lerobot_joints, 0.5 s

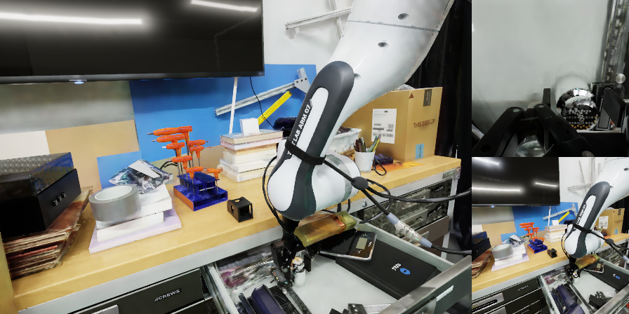R joints 11 27 -2 -132 1 159 4, 516 75 228, 0 0 -100, -5 100 0, 55. Camera 98 374 652, 91 -34 -23, -36 -93 -7
{"j1.pos": 10.5, "j2.pos": 26.6, "j3.pos": -2.3, "j4.pos": -131.5, "j5.pos": 1.4, "j6.pos": 158.9, "j7.pos": 4.2, "grip.pos": 65}

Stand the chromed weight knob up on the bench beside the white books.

{"j1.pos": 9.7, "j2.pos": 26.6, "j3.pos": -1.7, "j4.pos": -131.2, "j5.pos": 1.4, "j6.pos": 158.7, "j7.pos": 3.4, "grip.pos": 0}
